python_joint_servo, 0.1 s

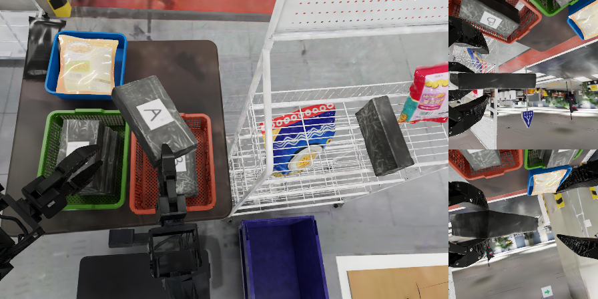R joints 35 -18 21 -132 74 23 -3, 395 -145 204, 99 12 -10, 13 -22 97, 48. L joints 9 42 -39 -133 109 -10 19, 389 -6 217, 71 -65 -27, 14 -24 96, 78. Camera 171 -218 867, 32 -10 -94, -5 -99 9
right.servo_j([0.617, -0.313, 0.374, -2.298, 1.297, 0.395, -0.045])
right.gripper.move(0.048)
left.servo_j([0.150, 0.724, -0.683, -2.324, 1.908, -0.170, 0.325])
left.gripper.move(0.078)

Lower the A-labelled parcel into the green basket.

right.servo_j([0.583, -0.300, 0.397, -2.271, 1.309, 0.397, -0.037])
right.gripper.move(0.002)
left.servo_j([0.153, 0.705, -0.695, -2.326, 1.886, -0.182, 0.327])
left.gripper.move(0.079)
